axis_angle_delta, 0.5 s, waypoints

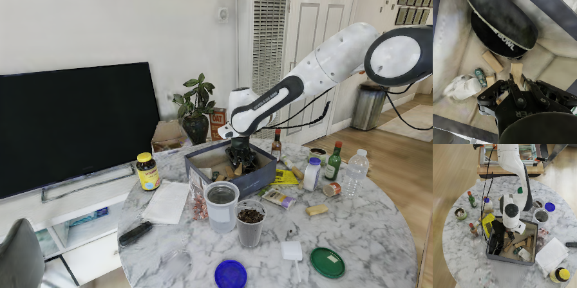R 748 -20 69, 1 -1 -100, -95 -31 0, 25. Camera 247 571 577, 66 -60 -45, -69 -72 -5

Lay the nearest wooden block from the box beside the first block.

position: -6.3 3.6 10.9; rotation: 0.09 0.05 -0.99 10.4; gripper: 0.0
